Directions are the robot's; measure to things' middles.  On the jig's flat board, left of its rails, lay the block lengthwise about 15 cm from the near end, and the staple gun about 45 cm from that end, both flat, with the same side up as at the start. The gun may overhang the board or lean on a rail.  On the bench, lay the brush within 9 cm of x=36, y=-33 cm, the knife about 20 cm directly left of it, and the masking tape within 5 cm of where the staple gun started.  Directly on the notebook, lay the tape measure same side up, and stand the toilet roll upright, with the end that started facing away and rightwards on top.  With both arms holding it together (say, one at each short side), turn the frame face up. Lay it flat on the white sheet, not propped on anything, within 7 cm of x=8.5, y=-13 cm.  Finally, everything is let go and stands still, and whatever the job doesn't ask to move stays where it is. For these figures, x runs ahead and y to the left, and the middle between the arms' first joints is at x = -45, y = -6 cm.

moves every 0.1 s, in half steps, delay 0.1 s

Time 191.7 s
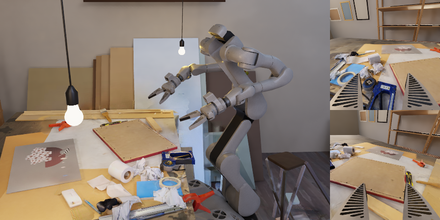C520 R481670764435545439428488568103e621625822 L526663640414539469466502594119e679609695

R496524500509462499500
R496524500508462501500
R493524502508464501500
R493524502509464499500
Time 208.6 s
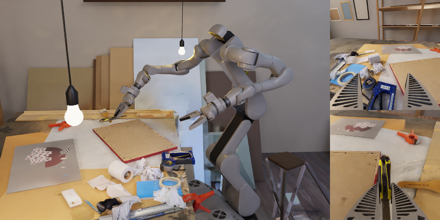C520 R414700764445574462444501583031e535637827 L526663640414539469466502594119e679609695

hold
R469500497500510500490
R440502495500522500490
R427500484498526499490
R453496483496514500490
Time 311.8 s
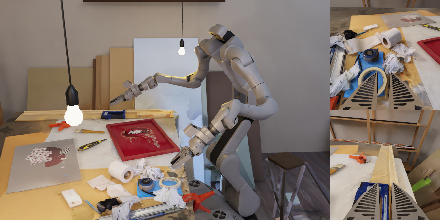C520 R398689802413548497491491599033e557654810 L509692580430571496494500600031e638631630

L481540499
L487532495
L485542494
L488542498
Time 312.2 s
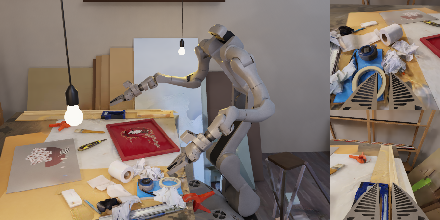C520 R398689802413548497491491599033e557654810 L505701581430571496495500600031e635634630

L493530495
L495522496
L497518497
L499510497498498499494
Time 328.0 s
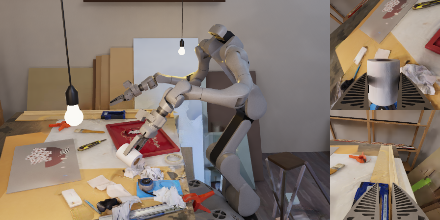C520 R398689802413548497492491599033e557654810 L461678583438577485531542585082e597605607

L580526508513486524500e628524517
L579528512513484524500e624528528
L578530509512484526500
L572530512514484526500
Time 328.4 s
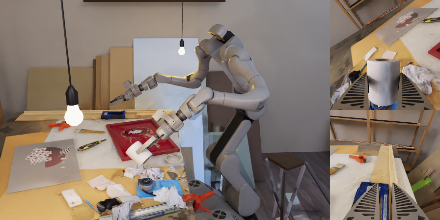C520 R398689802413548497492491599033e557654810 L473674581424562480510542590082e621612612

L570536507516484527500
L563532497515484529500
L559530485514482531500
L558528476514482531500
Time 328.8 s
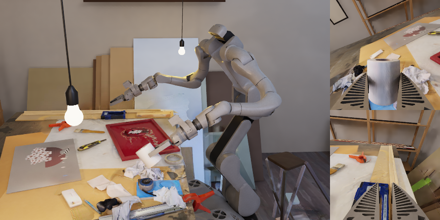C520 R398689802413548497492491599033e557654810 L484677580414546476491533594082e638623624

L558528470512480530500
L555524465512480532500
L555522467511480534500
L555522467512480532500
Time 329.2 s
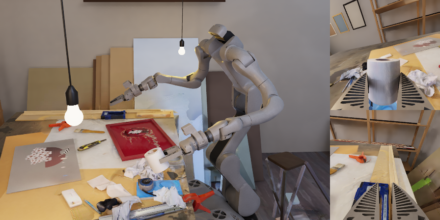C520 R398689802413548497492491599033e557654810 L495680572410527467472521594082e646633637

L552524470512480532500
L549520471513480535500
L541536477512484530500
L535554479510486525500
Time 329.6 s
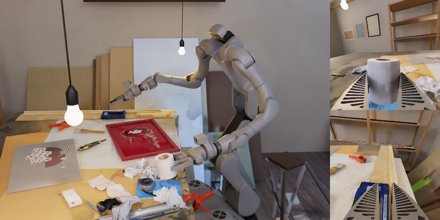C520 R398689802413548497492491599033e557654810 L504684567410512458458508591082e645641647

L520538486505492515500
L506530496502496507500
L498536499
L497536503
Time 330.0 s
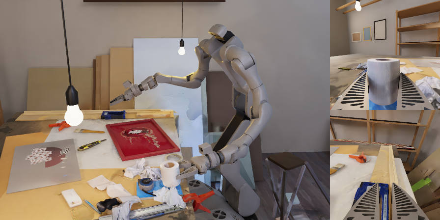C520 R398689802413548497492491599033e557654810 L508694564412506453453501588082e638646650

L497524503
L496512505500502500530
L495504507500502500530
L496502505500502500518
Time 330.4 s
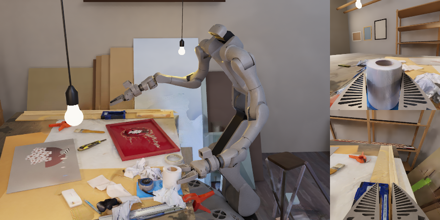C520 R398689802413548497492491599033e557654810 L508697564412505453453501588101e635648650

L498502506
L499502504
L499502504
hold
L514496509
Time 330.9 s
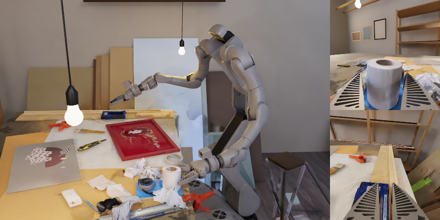C520 R398689802413548497492491599033e557654810 L508697564412506453453501589110e635648650

L528492517
L549484524
L557478523
L552484521
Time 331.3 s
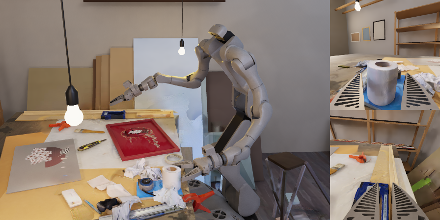C520 R398689802413548497492491599033e557654810 L513694568411505454454501589110e641646653

L559470524
L568452529
L548472520
L521498508
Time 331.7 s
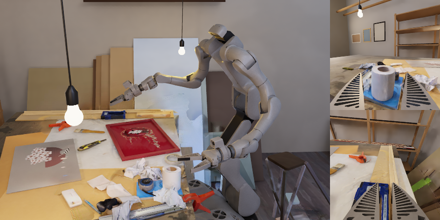C520 R398689802413548497492491599033e557654810 L524686574411505454454501589110e653640658

L505502498
L504500495
L504500495
L504500495
L504500495
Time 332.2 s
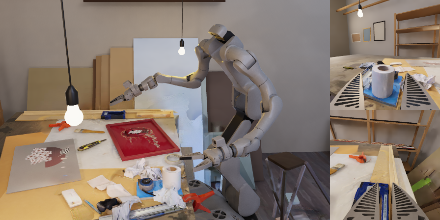C520 R398689802413548497492491599033e557654810 L525686574411505454454501589110e655639659

hold
hold
hold
hold
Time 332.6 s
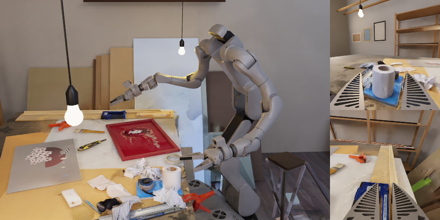C520 R398689802413548497492491599033e557654810 L525686574411505454454501589110e655639659

hold
hold
hold
hold
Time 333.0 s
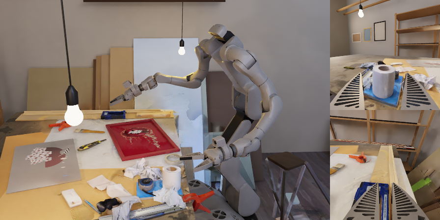C520 R398689802413548497492491599033e557654810 L525686574411505454454501589110e655639659

hold
hold
hold
hold
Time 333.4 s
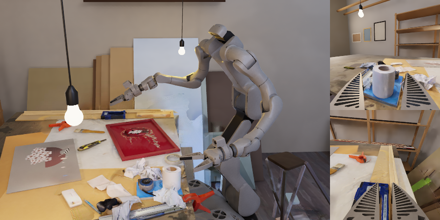C520 R398689802413548497492491599033e557654810 L525686574411505454454501589110e655639659

hold
hold
hold
hold
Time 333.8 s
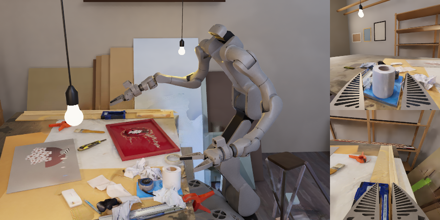C520 R398689802413548497492491599033e557654810 L525686574411505454454501589110e655639659

done
